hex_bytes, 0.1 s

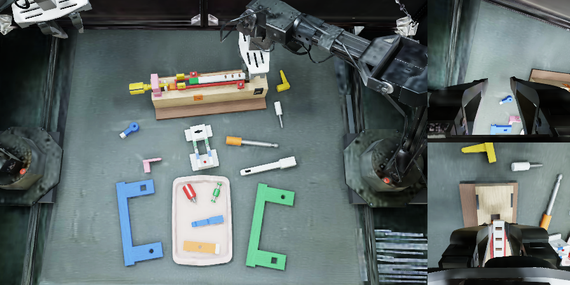R 99 881 410, 3 98 -20, 10 -20 -97, 15. L -313 765 456, 6 99 9, 96 -8 27, 29. Camera 993, 1 97 25, 100 -1 0

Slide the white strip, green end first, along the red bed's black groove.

7FC80E80984C7FE7F3FFF800800800800800800837
